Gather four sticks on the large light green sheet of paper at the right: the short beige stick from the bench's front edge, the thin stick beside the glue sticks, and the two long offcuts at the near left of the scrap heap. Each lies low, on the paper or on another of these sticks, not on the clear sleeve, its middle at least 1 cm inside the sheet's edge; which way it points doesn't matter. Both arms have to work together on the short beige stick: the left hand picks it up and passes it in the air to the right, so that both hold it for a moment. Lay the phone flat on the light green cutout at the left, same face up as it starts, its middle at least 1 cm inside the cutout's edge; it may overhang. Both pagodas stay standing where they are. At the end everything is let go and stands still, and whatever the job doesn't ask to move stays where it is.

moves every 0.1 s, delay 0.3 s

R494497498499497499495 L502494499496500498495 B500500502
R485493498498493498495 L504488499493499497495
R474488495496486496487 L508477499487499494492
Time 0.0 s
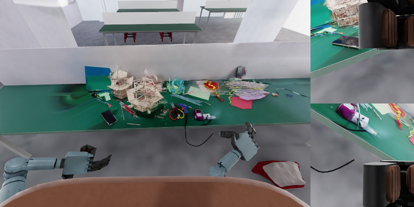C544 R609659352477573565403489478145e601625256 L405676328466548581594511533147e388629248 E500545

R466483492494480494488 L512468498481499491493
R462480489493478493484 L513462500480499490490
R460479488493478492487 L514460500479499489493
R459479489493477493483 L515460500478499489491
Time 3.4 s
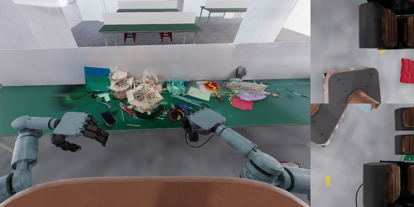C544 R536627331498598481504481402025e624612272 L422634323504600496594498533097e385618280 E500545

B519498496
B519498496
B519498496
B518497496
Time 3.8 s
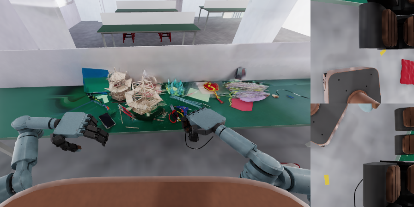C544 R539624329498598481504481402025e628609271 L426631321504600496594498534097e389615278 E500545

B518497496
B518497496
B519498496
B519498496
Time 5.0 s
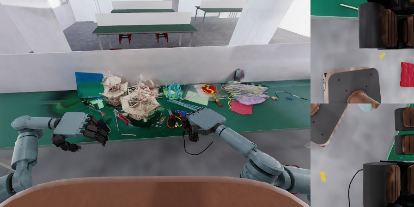C544 R537623330498598481505481402025e626609273 L424631322504600496594498534097e388615278 E500545

B519498496
B519498496
B519498496
B519498496
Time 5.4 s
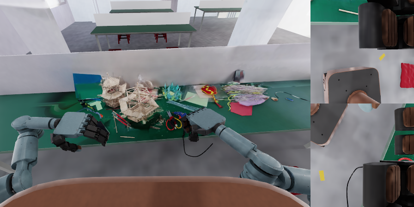C544 R539626331498598481504481402025e628611273 L426633323504600496594498533097e389617280 E500545

B519498496
B519498496
B518497496
B518497496
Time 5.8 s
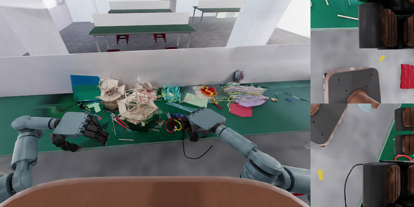C544 R538623331498598481504481402025e627609273 L425631324504600496594498533097e388615281 E500545

B518497496
B519498496
B519498496
B519498496
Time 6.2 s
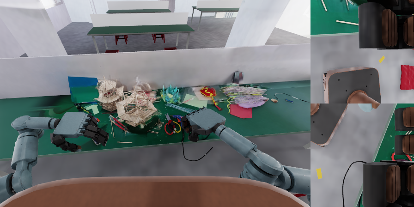C544 R540623331498598481505481402025e629609274 L427630323504600496594498534097e390615279 E500545

B519498496
B519498496
B519498496
B519497496
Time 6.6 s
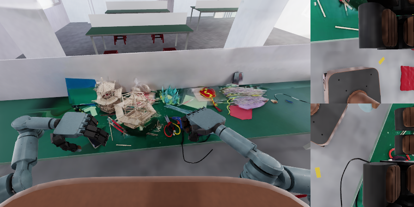C544 R536625328498598481506481402025e625611271 L423632319504600496594498535097e387617275 E500545

B518497496
B518497496
B518498496
B519498496
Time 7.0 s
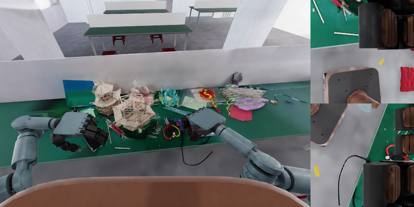C544 R541622328498598481504481402025e630607270 L428629320504600496594498533097e391614277 E500545

B519498496
B519498496
B519498496
B519498496
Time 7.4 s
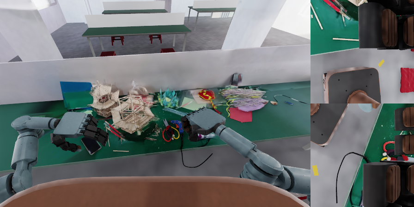C544 R542624329498598481506481402025e632609273 L429631320504600496594498535097e393615276 E500545

B519498496
B518497496
B518497496
B518497496
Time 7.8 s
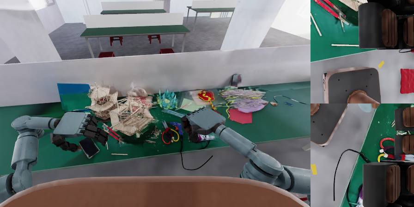C544 R534623327498598481504481402025e623609269 L421630319504600496594498534097e384615275 E500545

B519498496
B519498497
B519498496
B519498496
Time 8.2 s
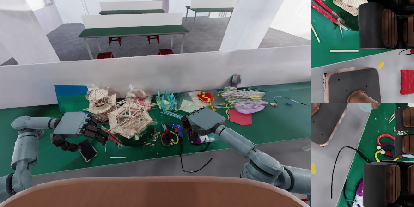C544 R538623329498598481504481402025e627608272 L425630321504600496594498534097e388614278 E500545

B514498497
B509498498
hold
hold
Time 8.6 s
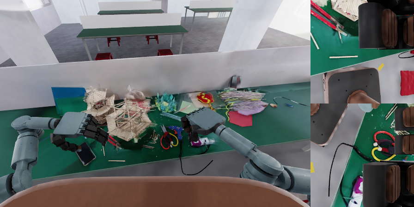C543 R539623328498598481505481402025e629608271 L426630320504600496594498534097e390614276 E500545

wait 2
R500507500e499507501 L500507500e500506501
R500514500e499514501 L500514500e500513501
R500518500e499518501 L500518500e500517501
R500518500e499518501 L500518500e499518501
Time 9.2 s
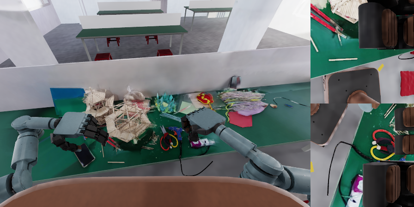C543 R539623328498598481505481402025e629609271 L426630320504600496594498534097e390615276 E500545

R500518500e499518501 L500518500e499518501
R500519500e499518500 L500518500e500517501
R500519500e500518500 L500518500e500517501
R501518500e499518501 L500518500e499518501
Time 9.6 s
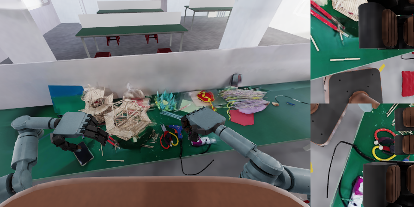C544 R537622328498598481504481402025e626607270 L424629321504600495594498533097e387613278 E500545

R501518500e499518501 L500519500e499518501
R500518500e499518500 L500519500e500517501
R500518500e499518501 L500518500e500517501
R500518500e499518501 L500518500e499517501
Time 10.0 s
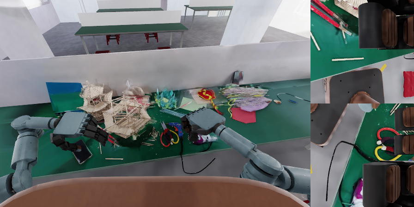C544 R541622327498598481505481402025e630607270 L428629319504600495594498534097e391614276 E500545

R500518501e499519501 L500518500e499518501
R500519501e499518501 L500518500e500517501
R500519500e499518500 L500519500e500517501
R500518500e499518500 L500518500e500517501
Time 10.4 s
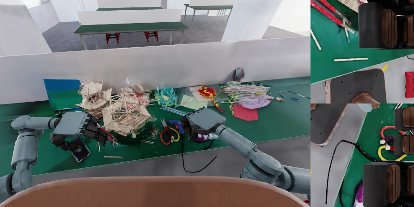C544 R539624328498598481505481402025e628609271 L426631321504600496594498533097e389616278 E500545

R500518500e499518501 L500518500e499518501
R500518500e499518501 L500518500e499518501
R500519500e499519500 L500519500e499518501
R501518500e499518500 L500518500e500517501
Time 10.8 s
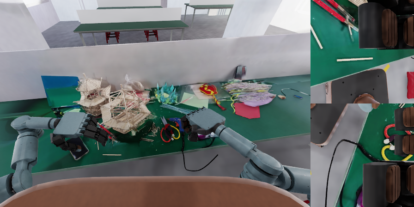C544 R540626329498598481505481402025e629611272 L427633321503600496594498534097e390617278 E500545

R501518500e499518500 L500518500e500517501
R500518500e499518501 L500518500e500517501
R500519500e499518501 L500518500e499518501
R500519500e499518501 L500518500e499518501
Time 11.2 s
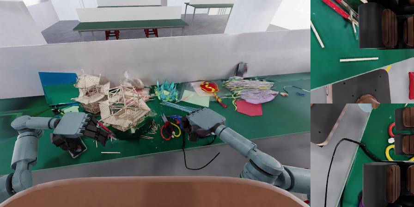C544 R536623331498598481506481402025e626608275 L423630322504600496594498534097e387614279 E500545

R500518500e499518501 L500519500e500517501
R500518500e499518500 L500519500e500517501
R500518500e499518500 L500518500e499517501
R500519500e499519501 L500518500e499518501
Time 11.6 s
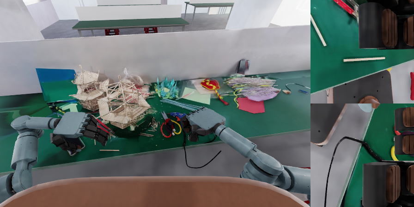C544 R539625327498598481505481402025e628611270 L426632319504600495594498534097e389617275 E500545

R500519500e499519501 L500518500e500518501
R500518500e499518500 L500518500e500517501
R500512500e499512500 L500512500e499511500
R500506500e499506501 L500506500e499506500
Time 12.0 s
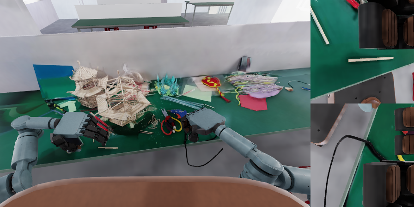C543 R536626332498598481506481402025e626611276 L423633323504600495594498535097e387617279 E500545

R501503500e499503501 L501503500e500503501
R501503500e499504502 L500504500e500504501
R500503500e499505503 L500504500e500505501
R500503500e498506504 L500503500e500506501
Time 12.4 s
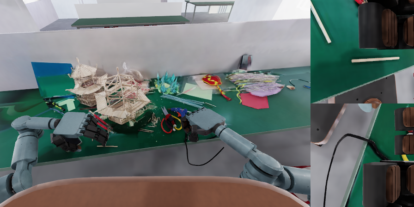C544 R544627326498598481505481402025e633613269 L431635318504600496594498534097e394619275 E500545

R500504501e499505502 L500504500e500505501
R500503501e499503501 L500503500e499503501
R500503500e499504502 L500503500e499504501
R500503500e499505502 L500503500e500505501
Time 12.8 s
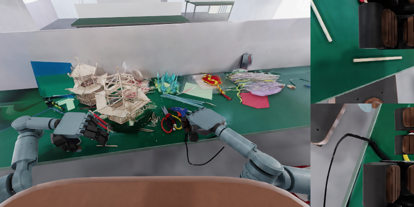C544 R544627326498598481505481402025e633613269 L431635318503600495594498534097e394619275 E500545

R500504500e499505503 L500503500e500505501
R500504500e499504502 L500504500e500504501
R501503500e499503501 L500503500e500503500
R500503500e499504501 L500503500e499504501
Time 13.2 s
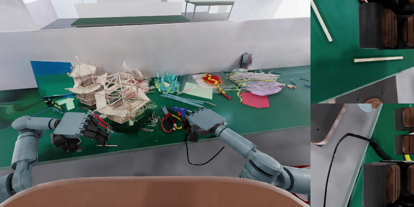C544 R539624328498598481505481402025e628609271 L426631320504600495594498534097e389615276 E500545

R500503500e498505502 L500503500e499505501
R500503500e499505503 L500503500e500505501
R500503500e499504502 L500504500e500504501
Re499502501 Le500501501
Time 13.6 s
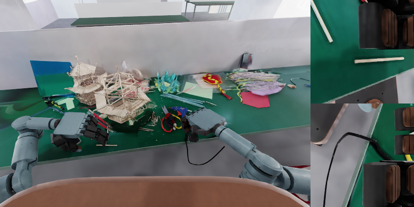C544 R539624328498598481505481402025e628609271 L426631320504600496594498534097e389615276 E500545

Re499502501 Le499501501
Re499501502 Le499501501
Re499501502 Le500501501
Re499502502 Le500501501
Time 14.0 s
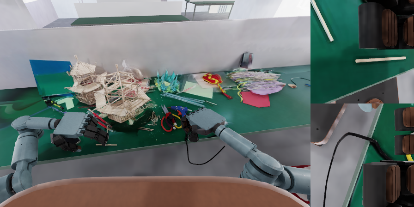C544 R539623328498598481506481402025e628609271 L426631320503600495594498534097e389615276 E500545

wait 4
L503503501500500502487
L506506503500500503487
L512512505500499506474
L517517507500499509477
L518519506500499509476
L517519506500499508483
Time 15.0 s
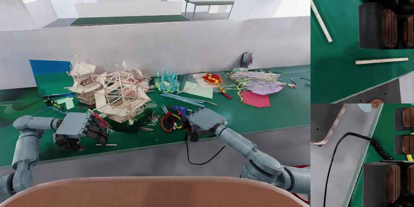C544 R539623328498598481505481402025e628609271 L428633321500600495594502535074e390615276 E500545

L511516504500499505492
L505513501
L502510500
L501507500
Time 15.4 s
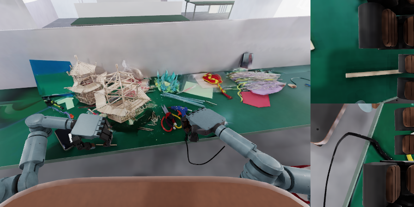C544 R539623328498598481505481402025e628609271 L434640324488599495592513536036e394616276 E500545

L500503500
hold
hold
hold
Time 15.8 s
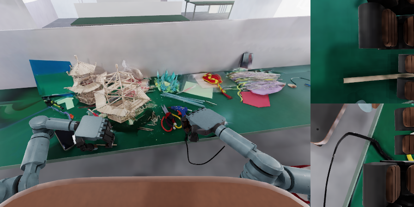C544 R539623328498598481505481402025e628609271 L435644324487599495592514537035e395617275 E500545

L501502499
L501503498500500501500
L500504498
L500505499
L503505500500500500494
L506505500500500500494
L508505500500500500492
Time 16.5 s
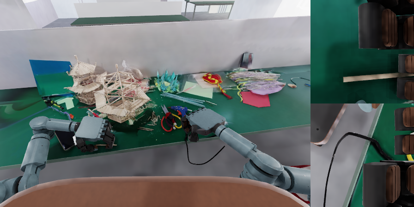C544 R539623328498598481505481402025e628609271 L435645324486599495592515537035e395617274 E500545

L508505500500500500494
L507506500500500500491
L507505499500500500494
L507505499500500500495
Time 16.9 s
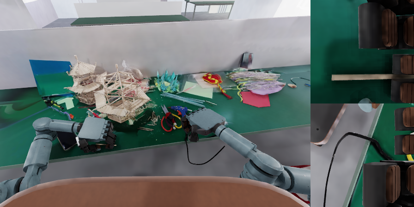C544 R539623328498598481505481402025e628609271 L438646324486599496592514537021e396618274 E500545

L506505500
L503504500
L500503499
L500494499
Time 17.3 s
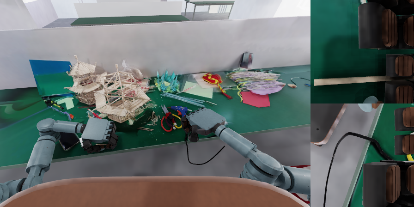C544 R539623328498598481505481402025e628609271 L441648324487599496592514537007e398618273 E500545

L500489500
L500482501
L500477500
L500486501
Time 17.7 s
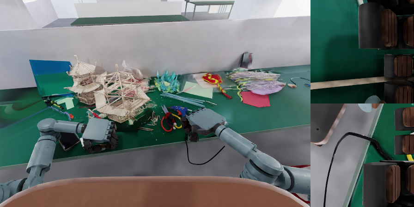C544 R539623328498598481505481402025e628609271 L442647323486599495592515537006e398618273 E500545

L500497501
hold
hold
L494498500
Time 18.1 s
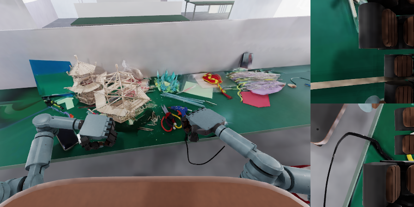C544 R539623328498598481505481402025e628609271 L441640323486599495592515537006e398617274 E500545

L487496501
L474495502500496500500
L464495502500492500500
L459498502500486501500
L457500502500482501500
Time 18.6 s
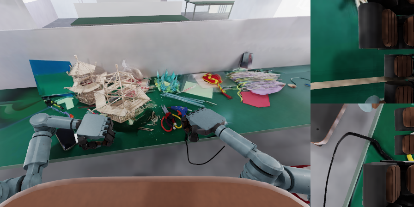C544 R539623328498598481505481402025e628609271 L437639324486599495592515537006e396617274 E500545

L457501501500481500500
L457502501500481500500
L457502501500480500500
L457501501500480500500
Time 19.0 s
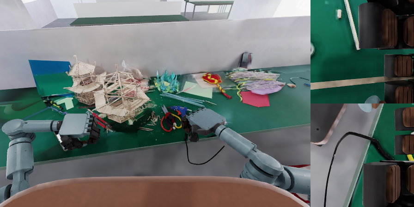C544 R539623328498598481505481402025e628609271 L420637324488599492581515556006e389620269 E500545

L459501501500482501500
L461502501500483501500
L472502501500487500500
L482501500500491500500
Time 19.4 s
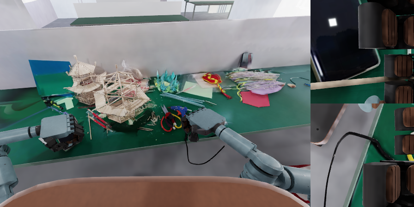C544 R539623328498598481505481402025e628609271 L402638325491599489562515577006e385623261 E500545

L492501500500496500500
L498501500
hold
hold
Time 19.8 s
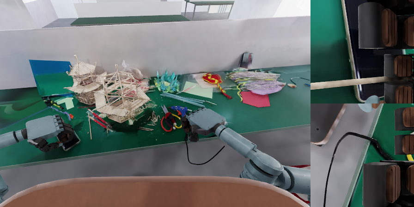C544 R539623328498598481505481402025e628609271 L392638325492599487548515586006e383624257 E500545

L497503498
L495505496
L492509493
L490512491
L492513492
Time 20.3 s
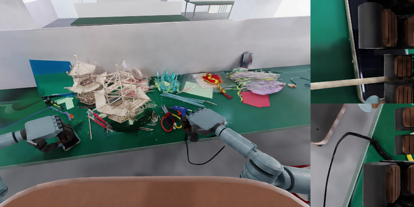C544 R539623328498598481505481402025e628609271 L391638325492599488547515587006e382624256 E500545

L494514494
L497510497
L499506499
L495500496500499500516e493500493
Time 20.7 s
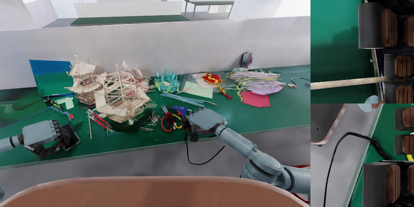C544 R539623328498598481505481402025e628609271 L387643322492599488547515587006e381625253 E500545

L491494493500499500516e488499491
L489494491500500500525
L488494490500500500518
L488495490500500500525
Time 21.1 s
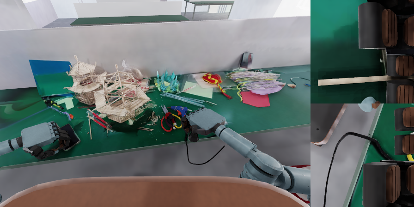C544 R539623328498598481505481402025e628609271 L386644321493599488547514587011e380625252 E500545

L488497491500500500519
L488498491499500500526
L488497491499500500519e485496488
L491494493500500500516e485496488
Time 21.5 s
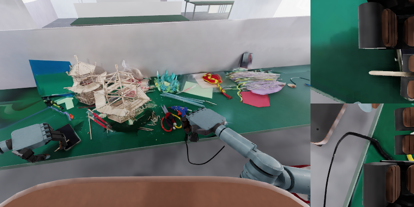C544 R539623328498598481505481402025e628609271 L381642316493599488547514587048e375624249 E500545

L493492494500500501509
L496483497500500501505
L499475499
L500484501
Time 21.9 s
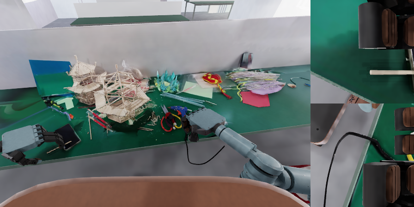C544 R539623328498598481505481402025e628609271 L377639313493599487546515587075e371623246 E500545

L499496501e494498496
Le495499495
hold
hold
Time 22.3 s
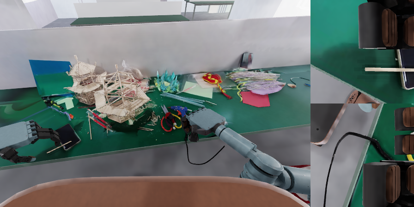C544 R539623328498598481505481402025e628609271 L376632313493599487546515587077e368621246 E500545

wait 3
L501502502502496500500
L501503503504492500500
L502504505507484501487
L502506508509477502487e537519464
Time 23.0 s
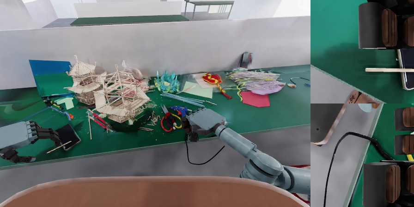C544 R539623328498598481505481402025e628609271 L376632313493599488545514588077e369622244 E500545

L503508508510474502485e548518459
L504509506511474502490
L505508507511473501486
L505507508511473500491e578500478
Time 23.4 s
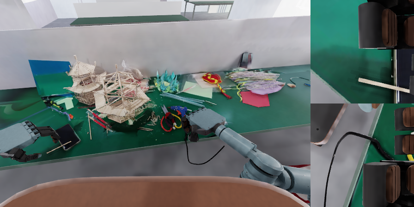C544 R539623328498598481505481402025e628609271 L376633316492600497520504598061e382627236 E500545

L505507508511473500487e578491482
L506509507510474500490
L506511506508481499491
L506513505506487498495e537485500
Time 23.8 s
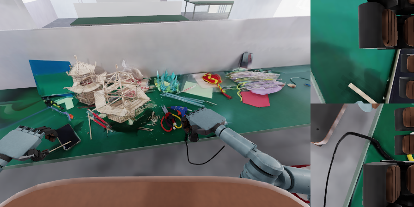C544 R539623328498598481505481402025e628609271 L376636320486598511480487597037e411629227 E500545

L503511503503493499500e513493491
L504510500
L500505499
L500502500
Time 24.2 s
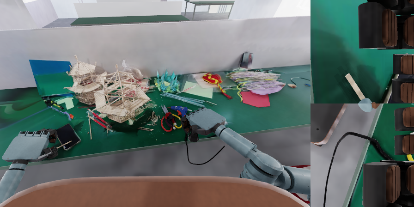C544 R539623328498598481505481402025e628609271 L377639323480596517457476587023e434623227 E500545

hold
hold
hold
L500502500
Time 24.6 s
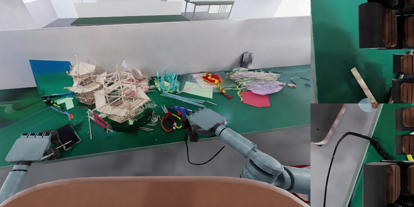C544 R539623328498598481505481402025e628609271 L378642323481597517455476586023e435623225 E500545

L500504500
L500506500
L500508501e495502493
L500509501e494502492
L500510500
L500507501
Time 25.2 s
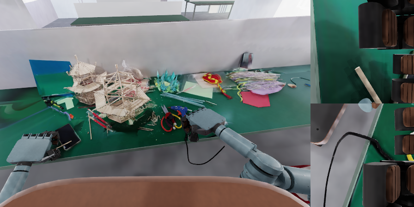C544 R539623328498598481505481402025e628609271 L378644323481597517455476586023e435623225 E500545

L500505501
L500503500500499499489
L500502500500499499490
Le497501496
